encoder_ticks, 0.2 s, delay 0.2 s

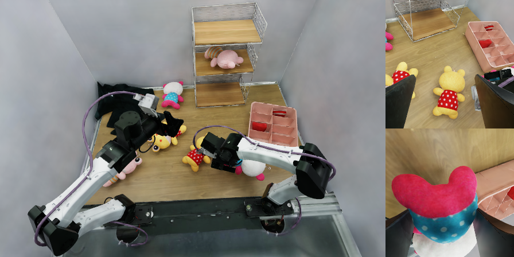R joints 54 80 55 -57 23 -19, 195 -171 111, 39 -13 -91, 86 -31 41, 75. L joints -39 55 55 -8 0 -15, 271 80 334, 78 -62 -14, -57 -78 27, 82. Camera -192 12 935, 56 -1 -83, -6 -100 -3
2662,2963,2677,1404,2312,1835,75,1606,2677,2676,1957,2051,1872,82

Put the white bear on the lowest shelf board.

2640,2980,2742,1387,2324,1778,35,1606,2677,2676,1957,2051,1872,82
